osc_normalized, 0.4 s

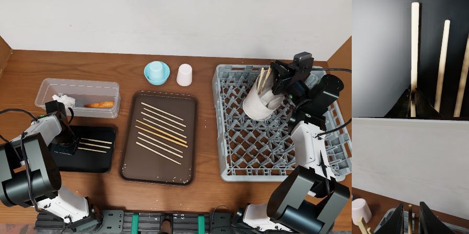R 470 -334 317, 92 37 -9, 37 -93 0, 13. L 268 384 17, 0 13 -99, 99 -12 -1, 4. Camera 8 -4 869, 43 -2 -90, 2 -100 3

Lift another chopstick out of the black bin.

[-0.020, -0.006, 0.099, 0.000, 0.000, 0.000, 0.73, 0.107, 0.009, 0.397, 0.129, -0.339, -0.049, 1.00]
